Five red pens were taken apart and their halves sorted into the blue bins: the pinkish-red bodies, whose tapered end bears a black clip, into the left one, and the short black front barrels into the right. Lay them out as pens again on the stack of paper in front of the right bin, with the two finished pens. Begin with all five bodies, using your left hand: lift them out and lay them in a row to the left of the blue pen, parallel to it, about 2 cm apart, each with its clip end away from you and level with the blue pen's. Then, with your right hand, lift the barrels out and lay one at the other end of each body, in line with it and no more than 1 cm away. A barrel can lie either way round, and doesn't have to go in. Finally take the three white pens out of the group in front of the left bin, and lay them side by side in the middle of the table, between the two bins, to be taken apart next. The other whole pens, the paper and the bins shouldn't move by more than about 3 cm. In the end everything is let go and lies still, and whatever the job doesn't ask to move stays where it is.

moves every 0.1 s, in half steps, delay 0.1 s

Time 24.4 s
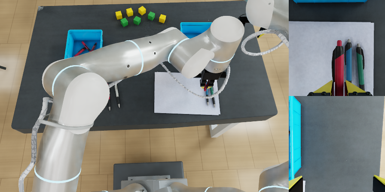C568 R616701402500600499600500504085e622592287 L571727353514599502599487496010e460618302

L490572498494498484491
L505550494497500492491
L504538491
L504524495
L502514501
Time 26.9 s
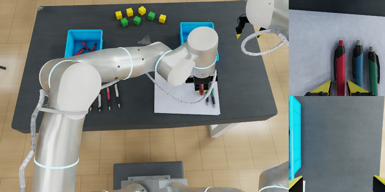C568 R616701402500600499600500504085e622592287 L570739354524597499597476497015e452625309

L477450503500502500500
L438450516500506500500
L407456526502508501500
L374470535500506504508
L360478538500506504508
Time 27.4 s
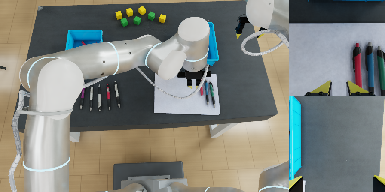C568 R616701402500600499600500504085e622592287 L557731356522597498597478491016e443619307

L357480539500508504505
L356480538499510506500
L357478539501510507500
L359478540502510505500
L360478538502512505500
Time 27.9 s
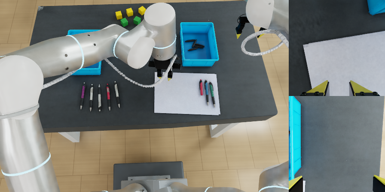C568 R616701402500600499600500504085e622592287 L521727365516599496596484477022e421613302

L357480539501512507500
L357480539503512508500
L359478540504512506500
L360478538502510505500
L358480537504510506500
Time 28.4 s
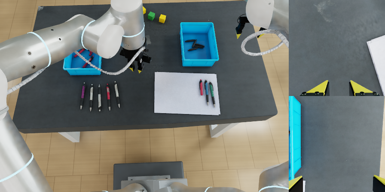C568 R616701402500600499600500504085e622592287 L487724373509600496592490463022e405609295

L357480539504510506500
L358478537504510506500
L359478540505510504500
L359478540505508504500
L357486539505506504500
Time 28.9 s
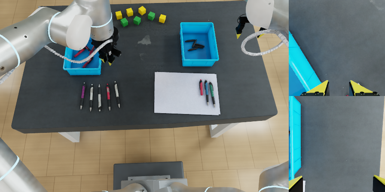C568 R616701402500600499600500504085e622592287 L454720381503600498587496450022e393607288

L358494537503506503500
L382518528501504503500
L406540523503500503500
L449544510
L479538502
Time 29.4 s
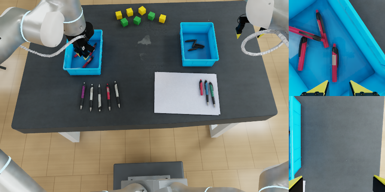C568 R616701402500600499600500504085e622592287 L429725388500600500584500446022e386609285

L498520499
L503510497
hold
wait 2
L503510499
L501520498
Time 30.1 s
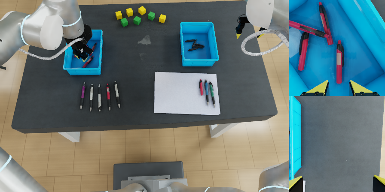C568 R616701402500600499600500504085e622592287 L429727388500600500584500446022e386611286

L499544497
L499562497
L499562493
L500552491
L500534496
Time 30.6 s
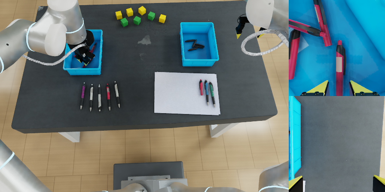C568 R616701402500600499600500504085e622592287 L429738388500600501584500446022e386614290

L499524497
L498514499
L498510499
L500506500500500500478
L500502500500500500478
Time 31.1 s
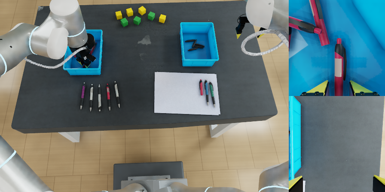C568 R616701402500600499600500504085e622592287 L429742388500600500584500446010e386616291

L500500500500500500490
L498500499500500500491
L500500500500500500491
hold
L500494500
L500490500
L500470500
L499452502
L506418505501498498491
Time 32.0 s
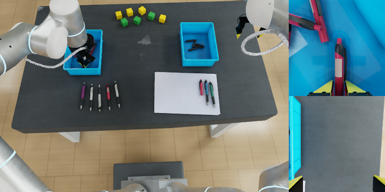C568 R616701402500600499600500504085e622592287 L429740387500600499584499446010e386615290

L511396505501496498491
L549398502503492497491
L582412493504492495491
L623450476501494494491
L642476467498490495491
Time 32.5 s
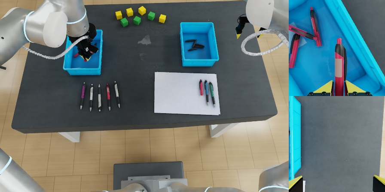C568 R616701402500600499600500504085e622592287 L441720385503600499589497454010e389608286

L651498461496492494491
L655506458496492494491
L653510457496490494491
L652510459497490492491
L653510457497490492491
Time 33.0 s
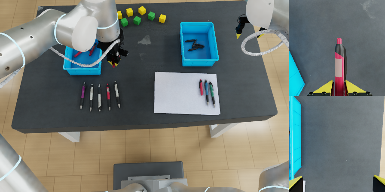C568 R616701402500600499600500504085e622592287 L473721377508600497593492465010e398608291

L651512456497488492491
L651512456497488492491
L650512454497490492491
L649512456499490493491
L652512455499490493491
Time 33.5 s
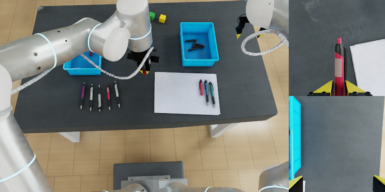C568 R616701402500600499600500504085e622592287 L511724367516599497597484481010e414610299

L652512455498490495491
L651512456498490495491
L653514457499492493491
L651516456501492494491
L634532462500494496491
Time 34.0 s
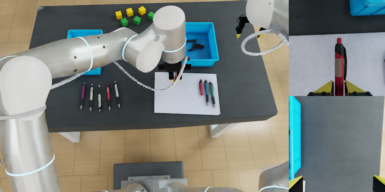C568 R616701402500600499600500504085e622592287 L546727358522598499597478494010e432615305

L619544464500496496491
L581552475
L553556484
L528542495
L516534498
